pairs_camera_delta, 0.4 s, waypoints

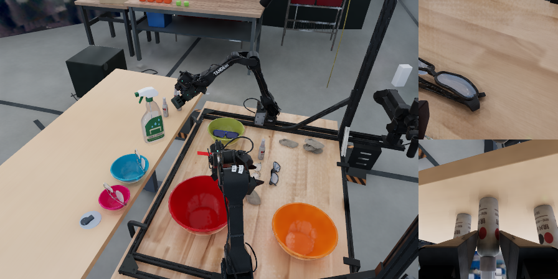R -164 -208 1636, -58 29 76, -57 53 -63, 28. L 193 142 1193, 88 18 44, 24 62 -74, 79. Camera 981, 0 -77 -64

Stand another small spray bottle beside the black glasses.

R: position x=+1 y=-13 z=-11 rotation rx=+0.0 ry=+0.1 rz=-0.1 grip=-6 | L: position x=+0 y=+0 z=+0 grip=+1
